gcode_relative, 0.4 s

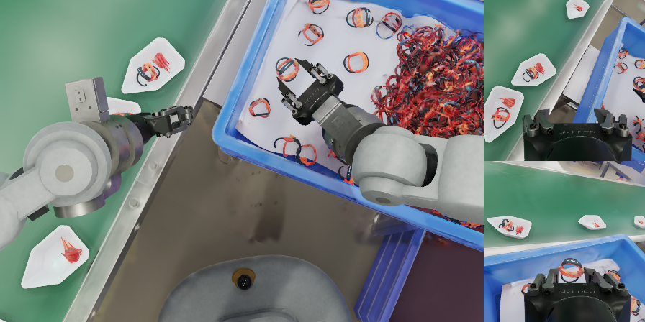R 492 -135 158, 73 26 -63, 54 -79 29, 41. L 445 74 190, 39 -33 -86, -11 -94 32, 75. Camera 205 -6 1055, 16 -3 -99, -16 -99 0

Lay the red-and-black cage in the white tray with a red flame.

T1 G91 G1 X-19.1 Y33.7 Z28.8 A-3.9 B-8.0 C13.0 S0.0
T2 G91 G1 X-5.7 Y-36.9 Z35.4 A-1.0 B-5.1 C-13.7 S75.5
